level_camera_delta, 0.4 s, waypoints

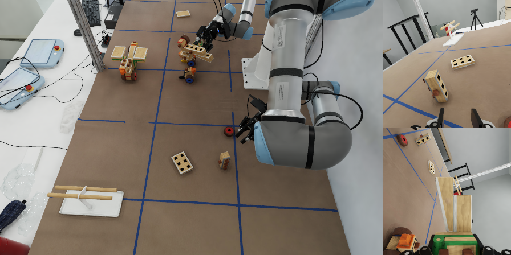R 31 811 1083, -59 25 -77, -37 -93 -2, 64. L 219 928 592, -74 48 -47, -37 30 88, 45. Camera 1007, 0 82 58, 100 0 0

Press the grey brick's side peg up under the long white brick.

R500499500500500500460 L498526424528513526501
